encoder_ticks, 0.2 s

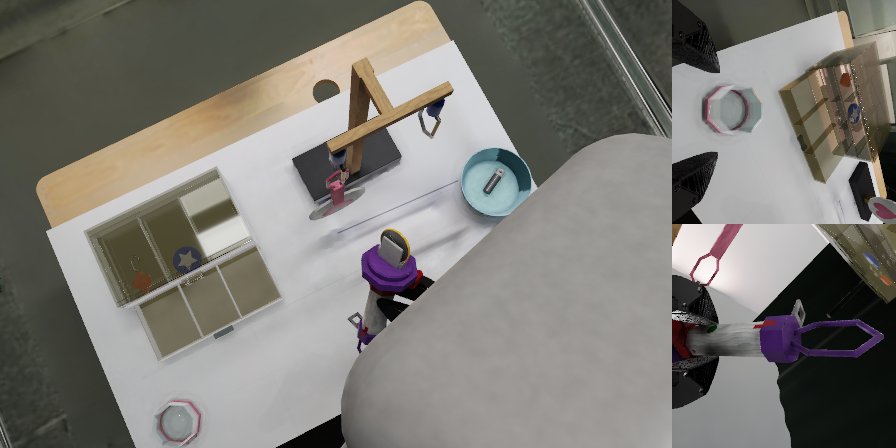R joints 18 -18 57 -63 105 62 -65, 175 -13 254, 64 66 39, -72 35 59, 30. L joints 45 52 -28 -67 33 -46 -7, 98 376 70, 66 -39 -64, -50 -86 0, 78. Camera 157 65 1023, 16 -8 -98, -44 -90 0
2252,1840,2693,1332,3239,2758,1308,30,2565,2643,1729,1283,2426,1519,1969,78

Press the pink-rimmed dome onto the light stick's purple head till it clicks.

2252,1840,2693,1332,3239,2758,1308,0,2563,2642,1731,1285,2427,1518,1967,78
